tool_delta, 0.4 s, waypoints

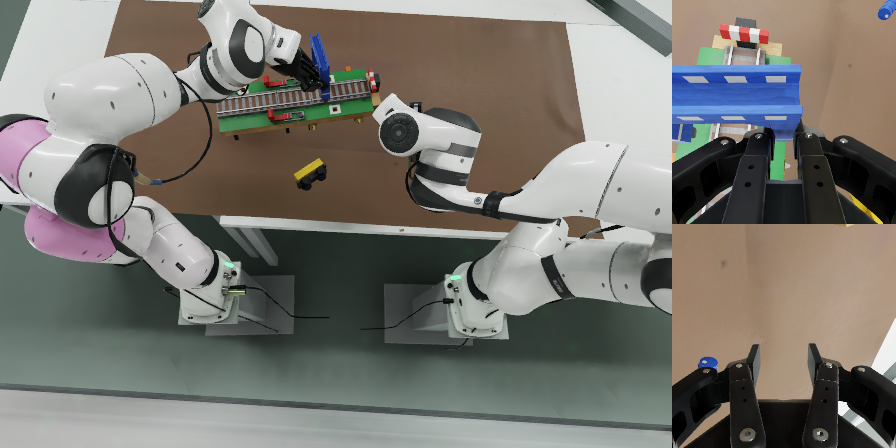R 221 848 513, 30 82 49, -2 -50 86, 45. L -28 833 652, 63 77 7, 24 -11 -97, 17. Camera 1042, 1 95 30, 100 -1 0

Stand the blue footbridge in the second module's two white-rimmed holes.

R500500500500500500501 L503492540504501515483
